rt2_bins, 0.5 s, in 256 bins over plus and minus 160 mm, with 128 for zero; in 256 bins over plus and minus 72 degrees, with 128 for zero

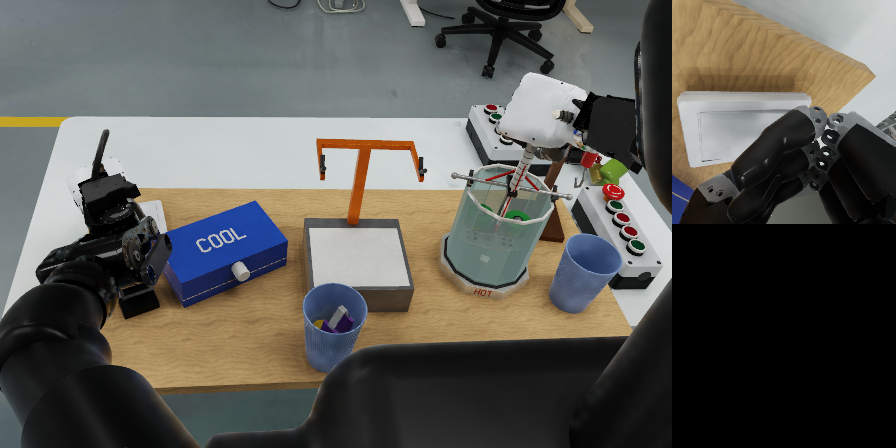R 490 -188 269, 27 -19 -94, 75 65 8, 13, tips -46 130 177, -52 169 195, -54 128 145, -73 134 134, -93 140 125. L 624 361 59, 50 -37 -78, 82 48 30, 0, tips 35 119 188, 36 156 198, 41 122 149, 63 127 142, 84 130 134. Camera -116 200 742, 70 -16 -70, -12 -99 10

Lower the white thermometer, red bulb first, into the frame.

0 128 128 121 128 128 128 255 128 128 128 128 128 128 128 128 128 128 128 128 128 128 128 128 128 128 128 128 128 255 128 128 128 128 128 128 128 128 128 128 128 128 128 128 128
